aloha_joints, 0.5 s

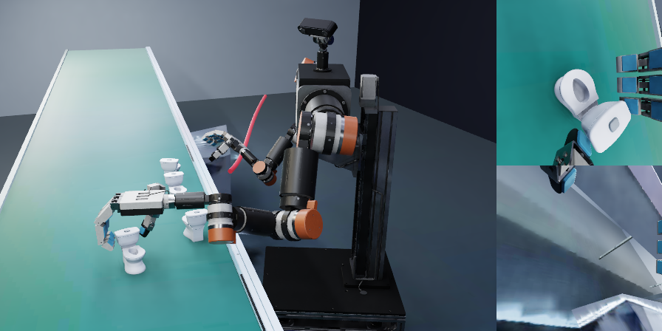R joints 113 -86 21 36 -66 -105 -12, 560 -495 -80, 69 15 -71, -16 99 4, 142, tips -102 -34 149, -164 -200 127, -135 -219 125, -105 -237 123. L joints -96 -54 -136 83 -83 -45 -121, 636 718 89, 7 5 -100, 79 60 9, 62, tips -101 58 140, -113 137 143, -83 148 140, -53 160 135. Torso joints 455. Base. Head 46 40. Camera 199 2167 840, 6 -94 -34, -100 -7 0
[-1.675, -0.946, -2.380, 1.455, -1.442, -0.782, -2.121, 0.43, -0.101, 0.058, 0.140, -0.113, 0.137, 0.143, -0.083, 0.148, 0.140, -0.053, 0.160, 0.135, 1.977, -1.503, 0.375, 0.627, -1.148, -1.826, -0.217, 1.00, -0.102, -0.034, 0.149, -0.164, -0.200, 0.127, -0.135, -0.219, 0.125, -0.105, -0.237, 0.123, 0.455, 0.000, 0.000, 0.000, 0.796, 0.697]

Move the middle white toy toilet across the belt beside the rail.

[-1.689, -0.915, -2.408, 1.510, -1.374, -0.837, -2.239, 0.71, -0.102, 0.049, 0.143, -0.131, 0.166, 0.143, -0.101, 0.180, 0.142, -0.071, 0.193, 0.139, 1.977, -1.503, 0.375, 0.627, -1.147, -1.826, -0.217, 1.00, -0.102, -0.034, 0.149, -0.164, -0.200, 0.127, -0.135, -0.219, 0.125, -0.105, -0.237, 0.123, 0.455, 0.000, 0.000, 0.000, 0.795, 0.697]
